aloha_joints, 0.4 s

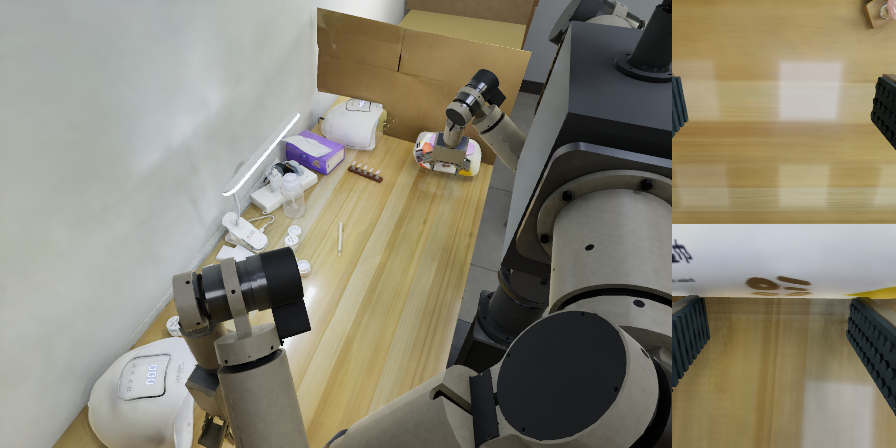R joints 110 -107 -97 -109 -54 122 65, 239 -395 34, 4 -50 -87, -100 -8 0, 62. L joints -124 -72 120 -116 -43 131 -50, 389 439 129, 0 -2 -100, 1 -100 2, 76. Camera 166 607 786, 27 -65 -71, -93 -38 0
[-2.167, -1.256, 2.094, -2.025, -0.752, 2.284, -0.875, 1.00, 1.912, -1.871, -1.691, -1.902, -0.940, 2.126, 1.134, 0.81]

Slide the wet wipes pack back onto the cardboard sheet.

[-2.167, -1.256, 2.094, -2.025, -0.752, 2.284, -0.875, 1.00, 1.927, -1.870, -1.675, -1.890, -0.943, 2.129, 1.143, 0.82]
